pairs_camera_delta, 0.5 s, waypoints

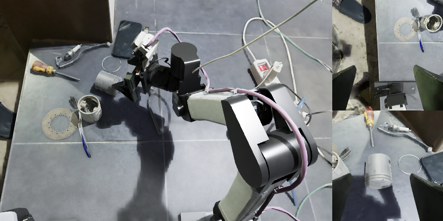R -115 -101 709, -92 -31 26, 40 -80 44, 87. L -341 -75 445, -12 -3 99, 99 -1 12, 87. Camera 711, 12 -42 -90

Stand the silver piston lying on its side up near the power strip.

R: position x=-21 y=-7 z=-2 rotation rx=+1.1 ry=-2.4 rz=-0.9 | L: position x=+0 y=+0 z=+0 rotation rx=+0.1 ry=+0.0 rz=+0.0
